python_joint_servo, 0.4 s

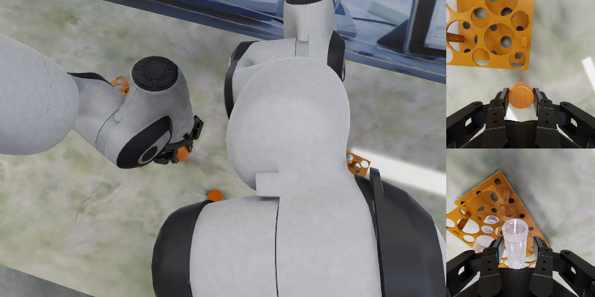R joints 42 38 -31 -103 4 116 -85, 560 -142 84, -28 -32 -90, 77 -64 0, 40. L joints 15 17 -22 -145 16 161 -127, 451 142 44, 1 -1 -100, 87 -49 1, 32. Camera 172 -50 872, 36 12 -93, 31 -95 0
right.servo_j([0.728, 0.663, -0.546, -1.794, 0.070, 2.023, -1.487])
right.gripper.move(0.040)
left.servo_j([0.261, 0.296, -0.377, -2.530, 0.283, 2.802, -2.214])
left.gripper.move(0.032)

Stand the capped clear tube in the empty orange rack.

right.servo_j([0.732, 0.653, -0.546, -1.802, 0.067, 2.022, -1.485])
right.gripper.move(0.000)
left.gripper.move(0.000)
